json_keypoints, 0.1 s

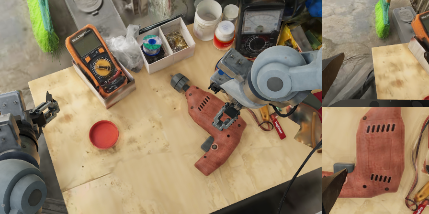R 371 -203 92, 18 10 -98, 50 -87 1, 101. L 540 220 202, 80 -10 -59, -14 -99 -3, 101. Camera 124 73 1014, 32 -14 -94, -39 -92 0
{"right": {"points": [350.0, -214.8, 209.8, 340.9, -150.8, 91.9, 401.6, -255.9, 92.6]}, "left": {"points": [444.1, 231.6, 273.0, 531.7, 160.0, 200.2, 548.4, 280.2, 203.5]}}

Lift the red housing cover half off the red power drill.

{"right": {"points": [352.4, -210.7, 199.7, 343.6, -146.4, 81.9, 404.1, -251.6, 82.5]}}
